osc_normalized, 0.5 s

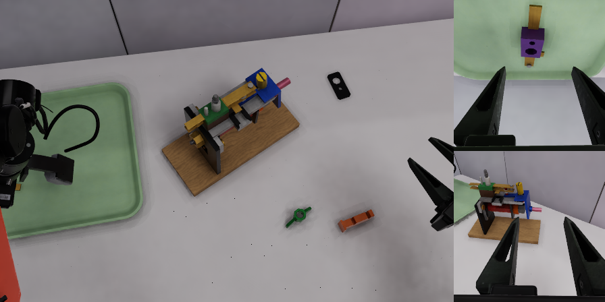R 278 -244 254, 82 57 0, 57 -82 0, 40. L 393 389 80, 12 44 -89, -99 14 -7, 59. Camera 71 47 912, 36 -5 -93, -14 -99 0

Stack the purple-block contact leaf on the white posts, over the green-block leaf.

[0.000, 0.000, 0.000, 0.000, 0.000, 0.000, 0.12, 0.059, 0.041, -0.017, 0.081, 0.063, -0.042, -0.29]
